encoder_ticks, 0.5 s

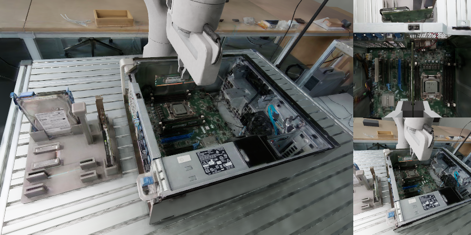R joints 8 -28 17 -163 12 136 117, 313 138 238, -1 0 -100, -84 -55 0, 1. Camera 678 170 478, -67 -4 -74, -24 96 16
2144,1735,2240,191,2179,3595,3377,1

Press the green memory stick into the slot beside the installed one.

2179,1841,2286,133,2225,3756,3413,0
